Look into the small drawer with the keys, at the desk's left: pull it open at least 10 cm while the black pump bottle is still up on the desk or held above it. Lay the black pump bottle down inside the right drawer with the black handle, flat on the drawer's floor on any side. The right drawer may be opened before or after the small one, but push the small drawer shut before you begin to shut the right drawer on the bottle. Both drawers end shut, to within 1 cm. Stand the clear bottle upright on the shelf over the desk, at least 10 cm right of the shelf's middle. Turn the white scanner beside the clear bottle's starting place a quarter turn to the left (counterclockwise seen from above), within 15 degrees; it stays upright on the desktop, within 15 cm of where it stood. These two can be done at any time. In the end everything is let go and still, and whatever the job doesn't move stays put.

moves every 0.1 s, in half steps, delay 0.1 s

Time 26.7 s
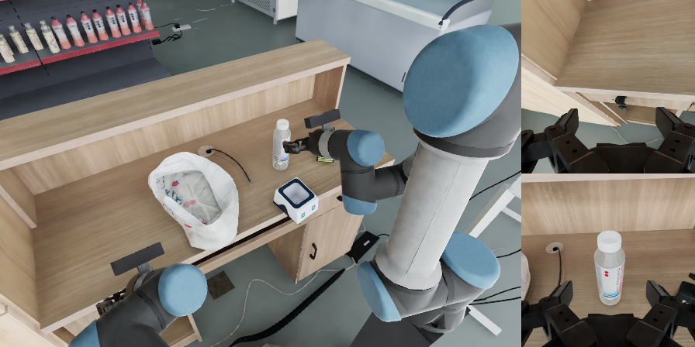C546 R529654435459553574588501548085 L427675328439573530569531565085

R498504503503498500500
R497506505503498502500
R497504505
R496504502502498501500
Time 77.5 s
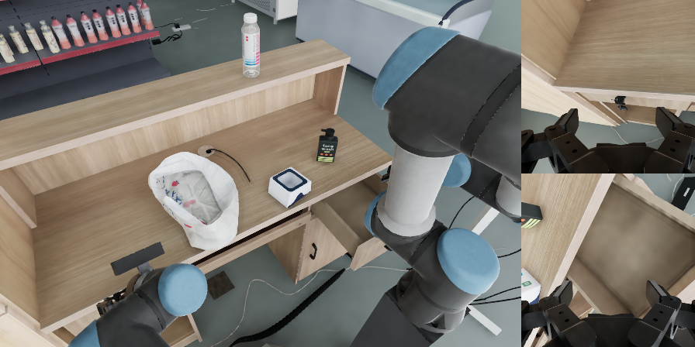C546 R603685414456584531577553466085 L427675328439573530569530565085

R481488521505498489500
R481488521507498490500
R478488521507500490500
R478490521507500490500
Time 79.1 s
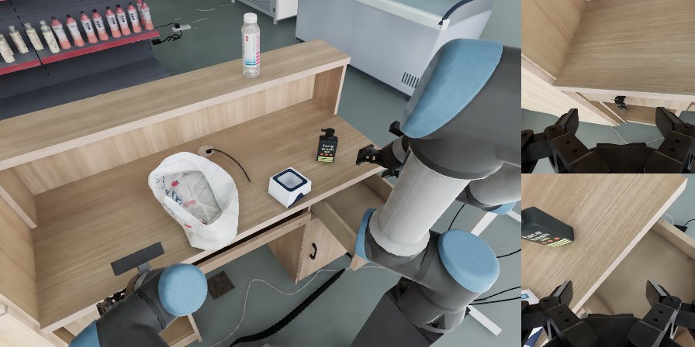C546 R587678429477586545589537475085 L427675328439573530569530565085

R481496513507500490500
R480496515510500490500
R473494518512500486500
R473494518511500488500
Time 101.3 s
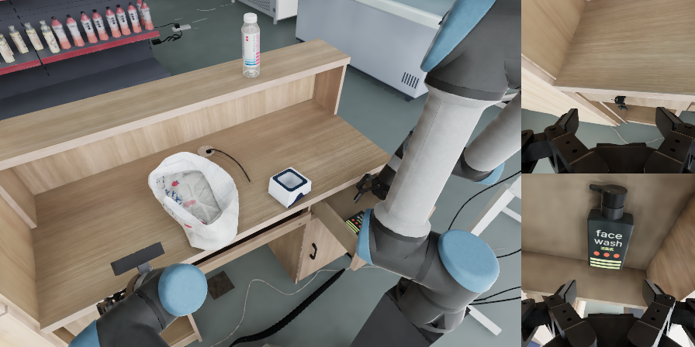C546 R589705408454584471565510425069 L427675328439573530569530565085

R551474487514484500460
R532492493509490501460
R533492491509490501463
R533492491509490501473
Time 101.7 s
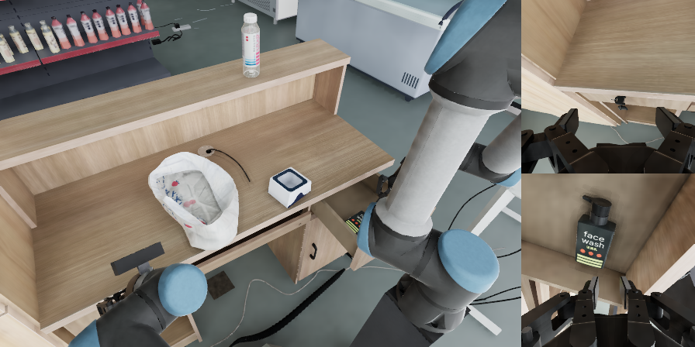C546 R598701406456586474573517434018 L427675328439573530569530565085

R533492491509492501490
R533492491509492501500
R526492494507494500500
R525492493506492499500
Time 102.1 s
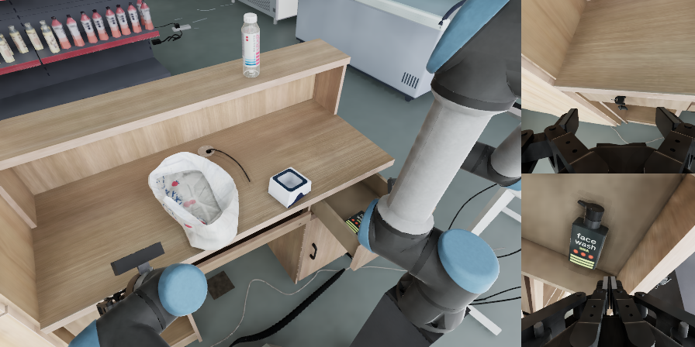C546 R604699404456587476576522439001 L427675328439573530569530565085

R527492492507492500499
R534492490509490501499
R533492491509490501499
R533492491509490501499
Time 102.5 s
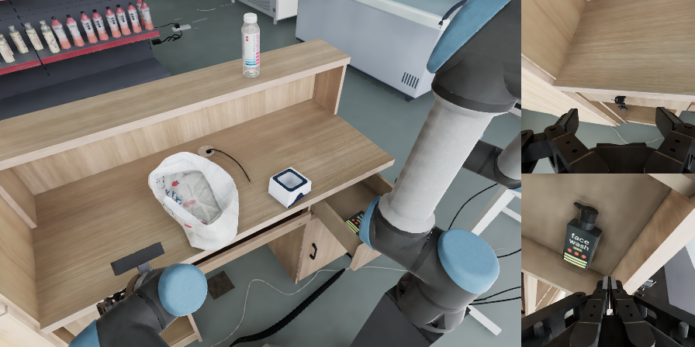C546 R609698403457588478579525444001 L427675328439573530569530565085

R533492491509492501499
R535490492509492501499
R526492494504494501499
R525492493507492500499
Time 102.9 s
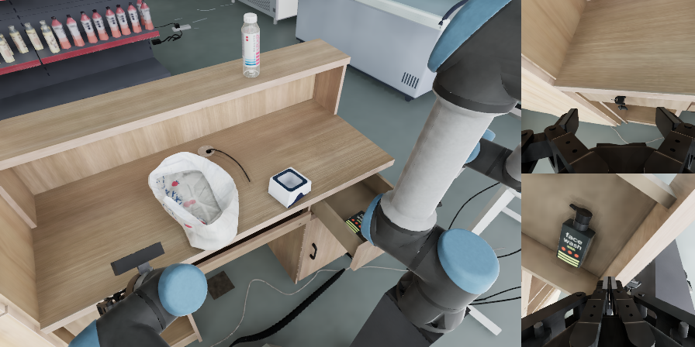C546 R614697401457588480582528450001 L427675328439573530569530565085

R529494493507492500499
R535492492509490501499
R536494491509490501499
R534492490509490501499
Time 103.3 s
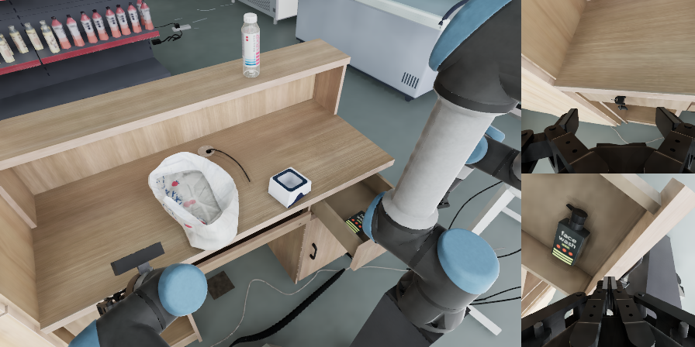C546 R618696400458589481584530454001 L427675328439573530569530565085

R535492492510492500499
R535492492509492501499
R525494496507494500499
R522504496507492500499
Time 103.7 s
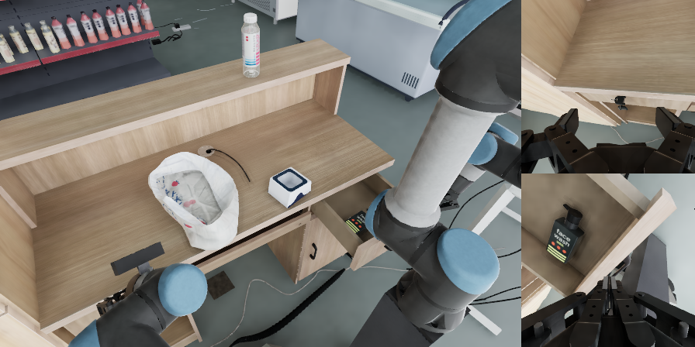C546 R624695398458589484586534462001 L427675328439573530569530565085

R523512499507492500499
R529518496509488501499
R529518496509488501499
R529520496510488500499
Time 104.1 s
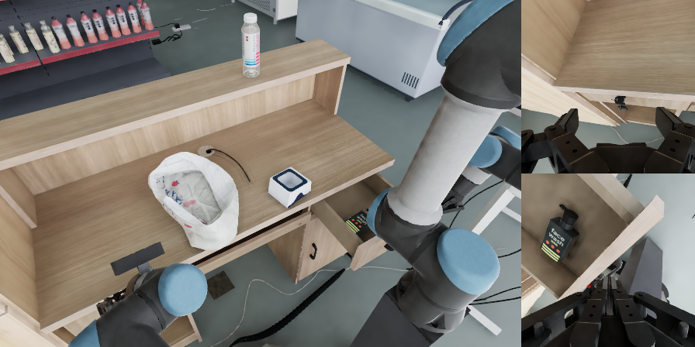C546 R628697398458590486587536467001 L427675328439573530569530565085

R529520496512490501499
R519514497506494502499
R513516499506494502499
R510522502506492502499
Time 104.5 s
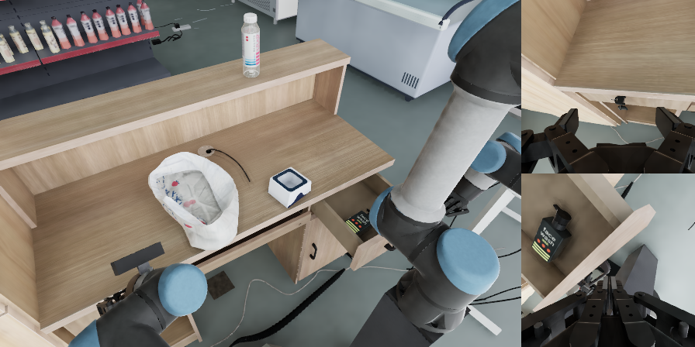C546 R633700397458590489589538475001 L427675328439573530569530565085

R515530503509490501499
R516530501509492501499
R515530503509492501499
R513526502509492501499
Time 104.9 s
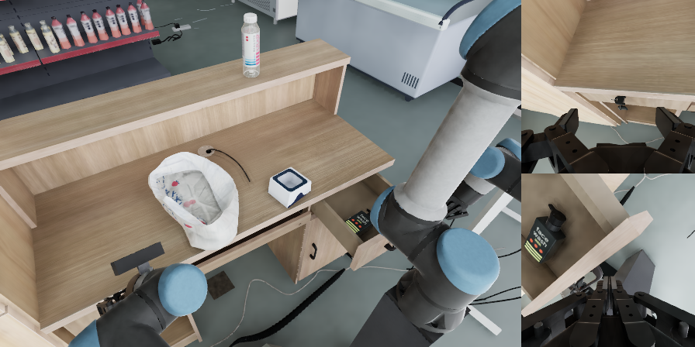C546 R635705397458590490590540481001 L427675328439573530569530565085

R504522512515492503499
R495516521522494503499
R492510519517496504499
R491504520515498503499
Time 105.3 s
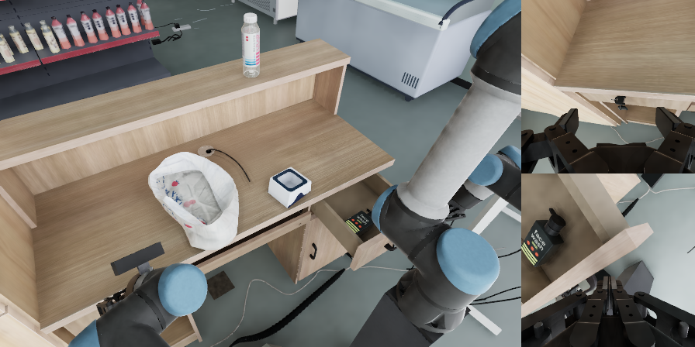C546 R635709399457590497590543489001 L427675328439573530569530565085

R490502522515498503499
R486502527519498504499
R486504527518496503499
R483504527517498504499
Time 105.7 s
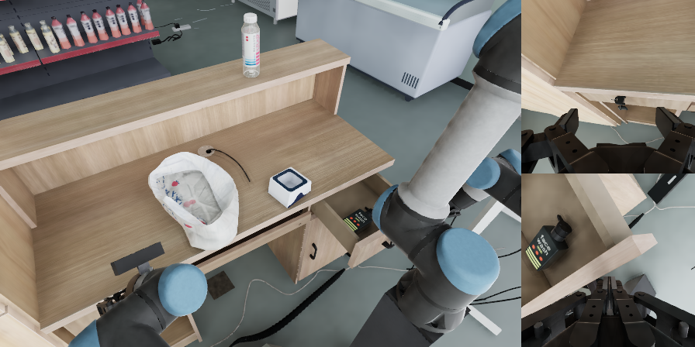C546 R633710404455589506589546496001 L427675328439573530569530565085

R482504529517496504499
R482502529517498504499
R484504530517496504499
R486502524513498502499
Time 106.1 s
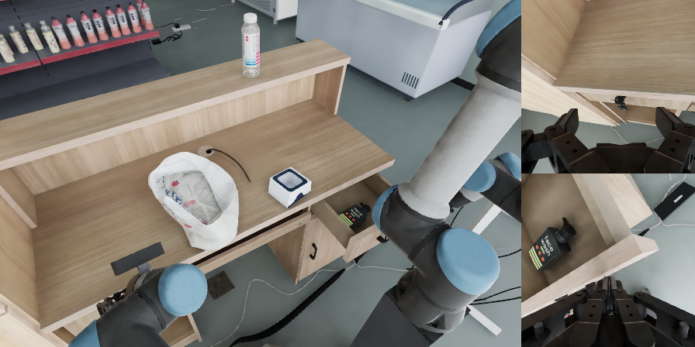C546 R630710409453587514588548502001 L427675328439573530569530565085

R486504524513498502499
R484502526513498502499
R482504529517498504499
R481502531517496504499
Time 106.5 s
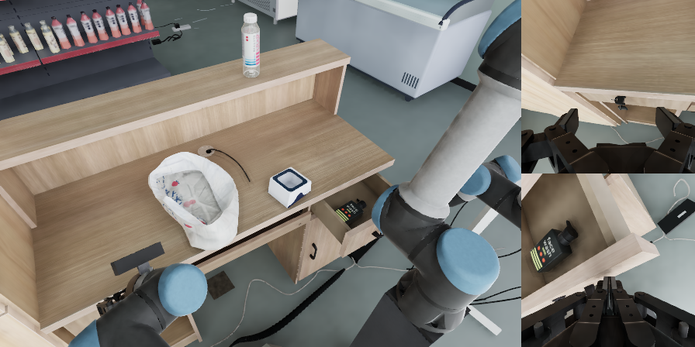C546 R627711413451585521587549508001 L427675328439573530569530565085

R482502529517498504499
R486502524513498502499
R486502524513498502499
R484502526515496503499
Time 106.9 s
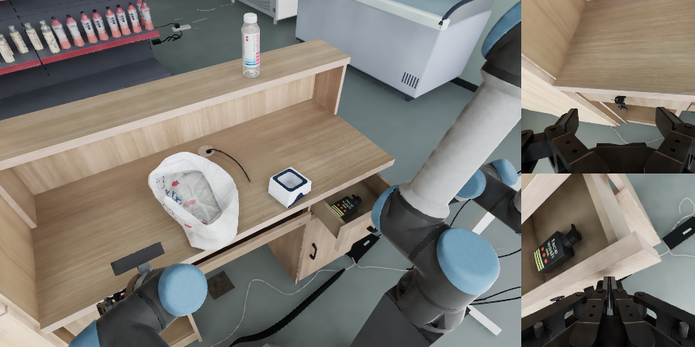C546 R625711418449582527586549513001 L427675328439573530569530565085

R481502531517496504499
R481504531517498504499
R481504531515498503499
R486502524513498502499
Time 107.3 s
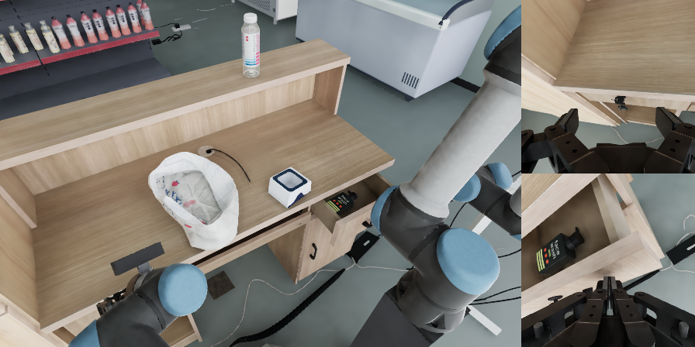C546 R622712423447578534585549519001 L427675328439573530569530565085

R486502524513496502499
R484502526515496503499
R482504529517496504499
R482502529517498504499
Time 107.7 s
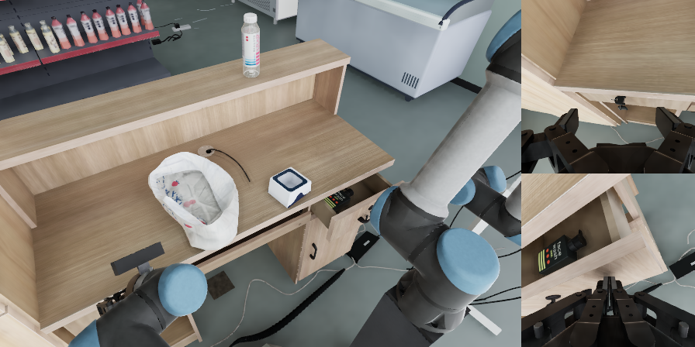C546 R619712428445573540583549526001 L427675328439573530569530565085

R484502530517498504499
R486502524513498502499
R486502524513498502499
R484502526513498502499
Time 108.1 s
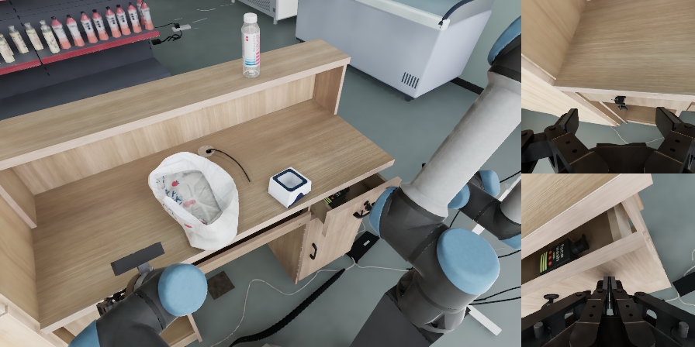C546 R616713432443568546582548531001 L427675328439573530569530565085

R481502531517496504499
R481504531517496504499
R482504529517496504499
R486504524513498502499
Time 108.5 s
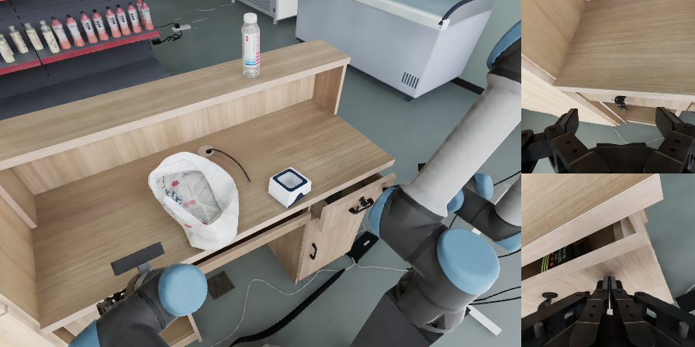C546 R613713437441563551581546536001 L427675328439573530569530565085

R488502524513498502499
R490502522512498501499
R488502521512498504499
R489502519510498502499
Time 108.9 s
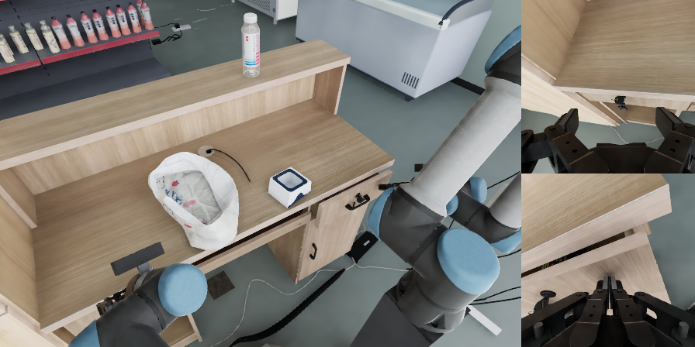C546 R610714442439557556579544542001 L427675328439573530569530565085

R490502518510498502499
R491502516507498500499
R492500514
R492500514
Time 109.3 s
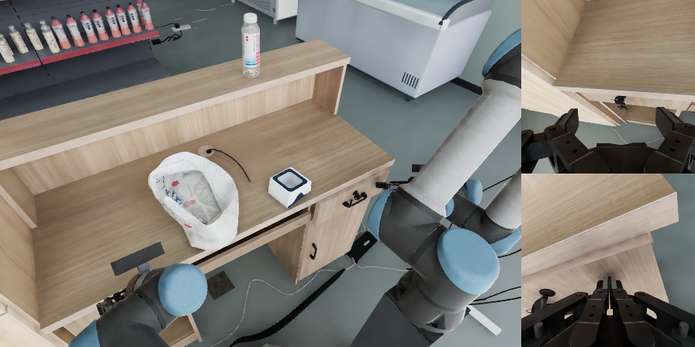C546 R609714445438553558578543545001 L427675328439573530569530565085

R494500513
R495500511502500501499
R495500511
R496500509
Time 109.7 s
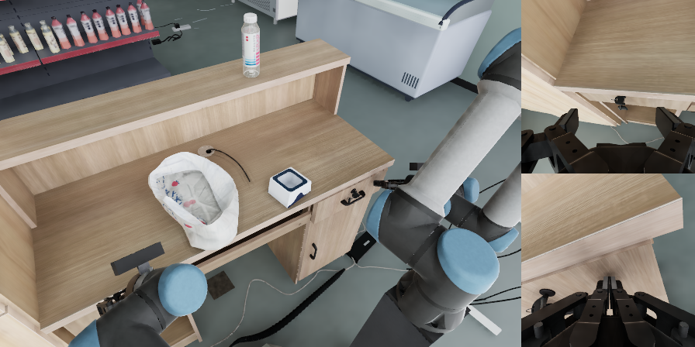C546 R607714447438553558578543545001 L427675328439573530569530565085

R496500509
R497500508
R497500508
R497500508
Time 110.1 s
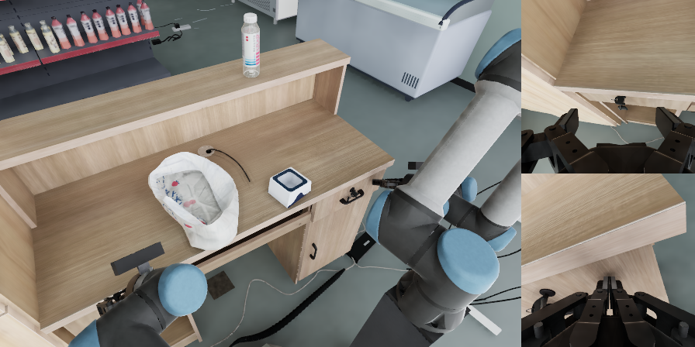C546 R607714448438552558578543545001 L427675328439573530569530565085

R498500506
R498500506
R498500506
R497500508
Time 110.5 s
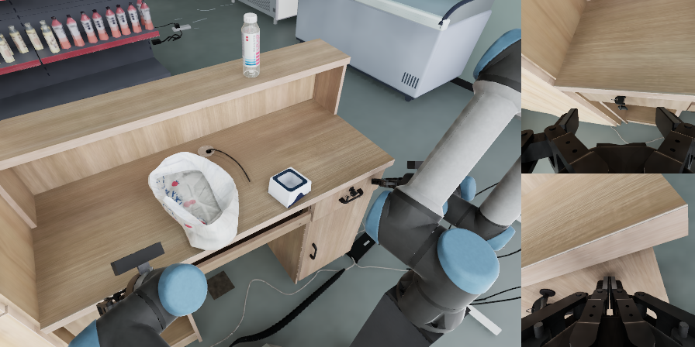C546 R606714449438552558578543545001 L427675328439573530569530565085

R497500508
R498500506
R498500506
R498500506
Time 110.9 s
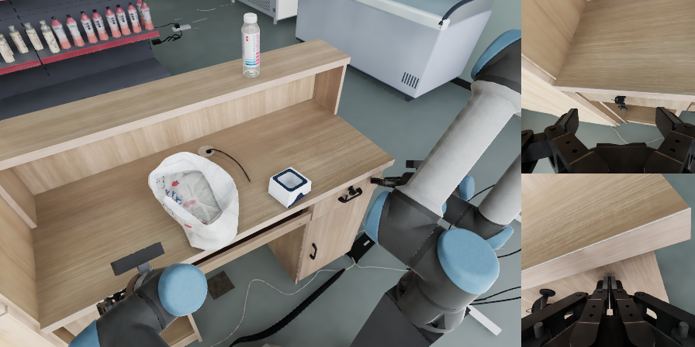C546 R606714450438552558578543545001 L427675328439573530569530565085

R498500506
R498500506
R499500504
hold
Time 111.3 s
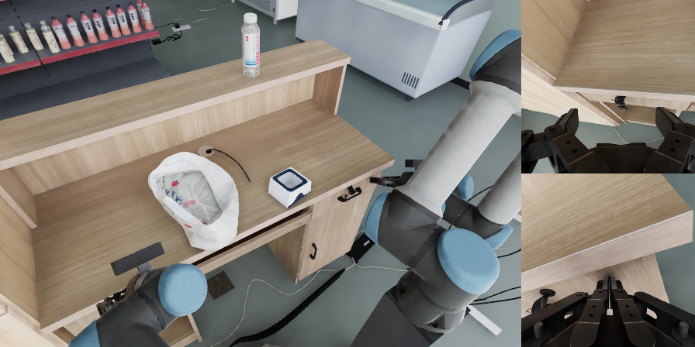C546 R605714451438552558578543545001 L427675328439573530569530565085

hold
hold
R515490489
R527478475
R545454460503500500540
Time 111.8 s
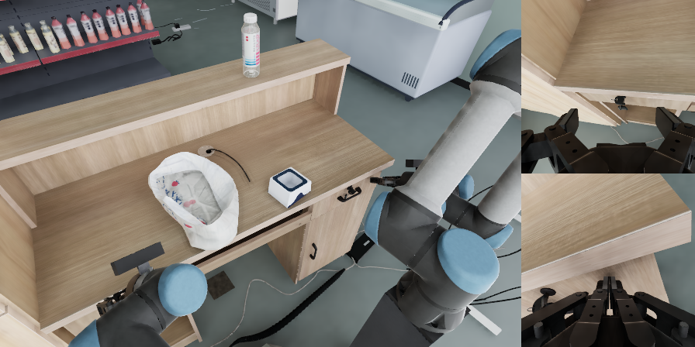C546 R606713450437552558578543545001 L427675328439573530569530565085

R550438452503500500540
R549422454501500498540
R541416458500500497540
R531428470500500497540
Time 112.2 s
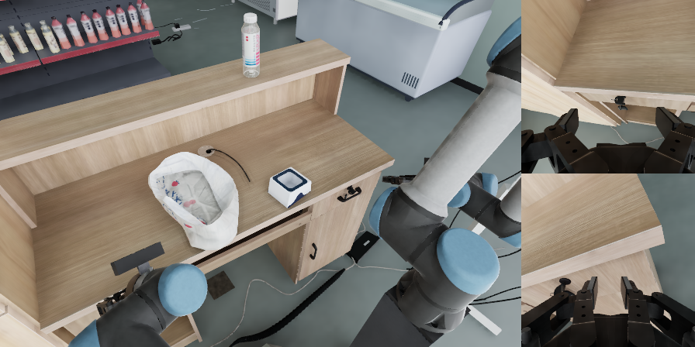C546 R614702442437552558578543545035 L427675328439573530569530565085

R524442476501500498540
R512472486500500500530
R507486493501500498518
hold
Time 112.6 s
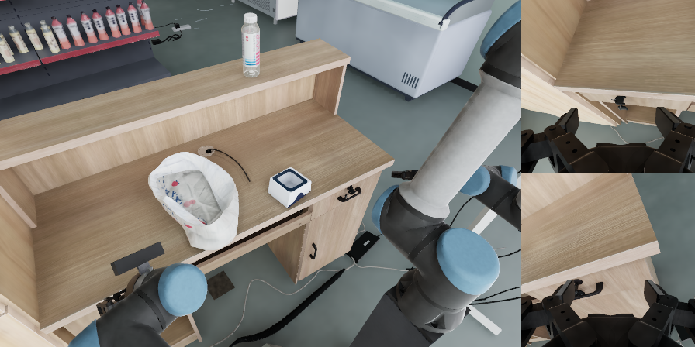C546 R618693438437552559578543546081 L427675328439573530569530565085

hold
hold
hold
hold
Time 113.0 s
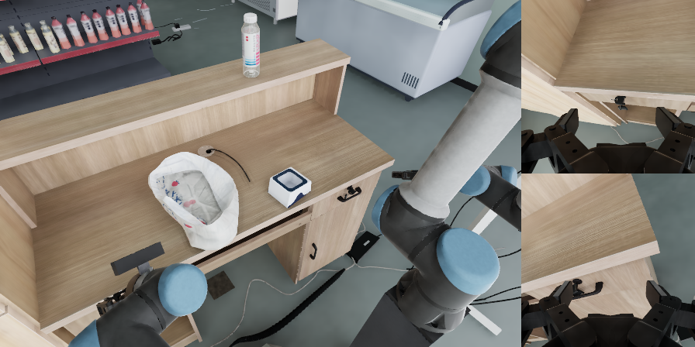C546 R618693438438552559578543546085 L427675328439573530569530565085

hold
hold
hold
hold
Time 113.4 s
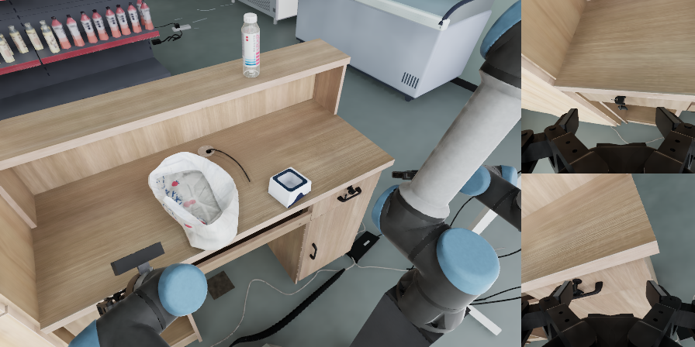C546 R618693438438552559578542546085 L427675328439573530569530565085

hold
hold
hold
hold
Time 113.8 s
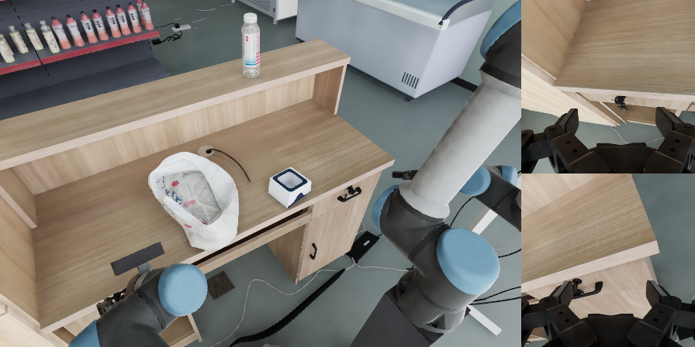C546 R618693438438552559578542546085 L427675328439573530569530565085

hold
hold
hold
hold
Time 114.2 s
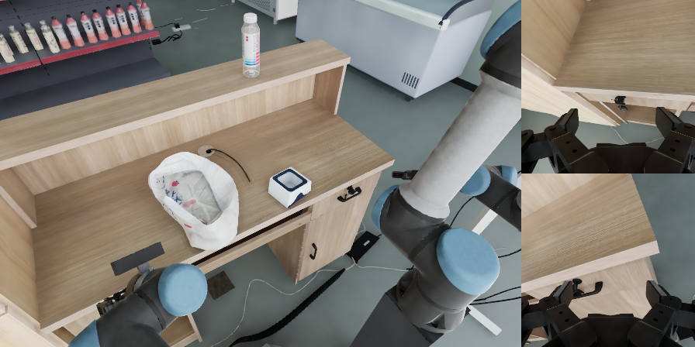C546 R618693438438552559578542546085 L427675328439573530569530565085

done
